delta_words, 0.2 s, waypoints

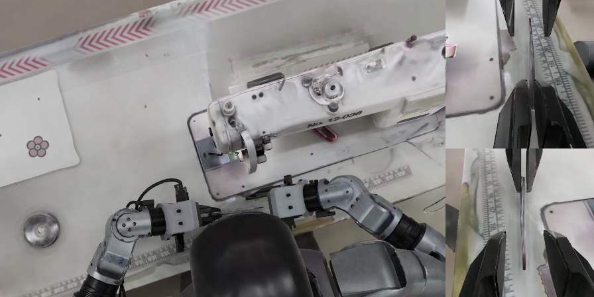R 57 857 30, -86 49 -13, -15 0 99, 30. L -13 861 18, 89 45 12, 14 -1 -99, 5. Camera 901, 0 99 16, 100 0 0

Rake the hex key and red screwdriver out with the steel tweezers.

R open 1 L right 0 close 5
